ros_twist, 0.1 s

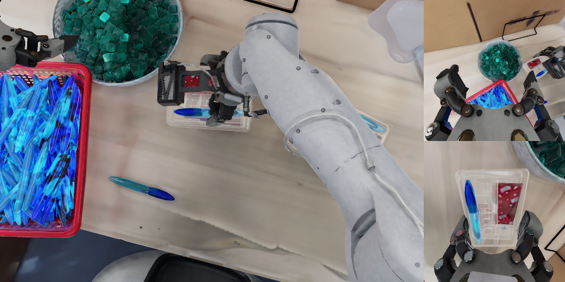R 451 81 40, -7 33 -94, 97 23 1, 106. L 455 340 232, 77 -24 -59, -28 -96 3, 121. Camera 232 22 926, 15 4 -99, 26 -97 0

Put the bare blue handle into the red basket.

right_twist: {linear: {x: 0.000, y: -0.017, z: 0.099}, angular: {x: 0.00, y: 0.00, z: 0.00}}
right_gripper: {position: 0.103}
left_twist: {linear: {x: -0.015, y: -0.098, z: -0.050}, angular: {x: 0.13, y: 0.19, z: -0.43}}
left_gripper: {position: 0.079}
